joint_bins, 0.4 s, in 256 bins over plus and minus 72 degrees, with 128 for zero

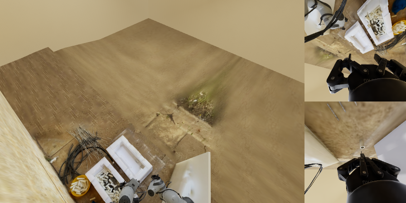R joints 57 20 -20 -131 -74 150 134, 502 -16 103, 60 -27 -75, 46 89 5, 2. L joints 0 -44 -6 -106 -1 92 -7, 348 233 689, 50 0 -87, -3 100 -1, 87. Camera 81 79 2026, 63 -5 -78, -7 -100 0

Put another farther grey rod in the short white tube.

132 129 128 128 123 122 129 0 128 128 128 128 128 128 128 255
